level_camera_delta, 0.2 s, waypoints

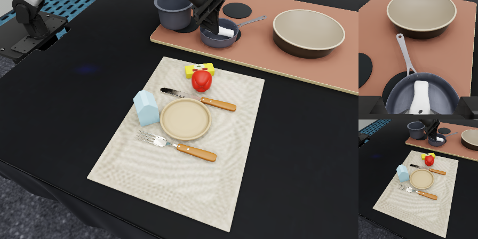R 103 424 651, 77 63 -5, -6 0 -100, 32. Camera 468, -1 82 58, 100 2 0

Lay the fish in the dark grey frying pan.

R502497497500501498468
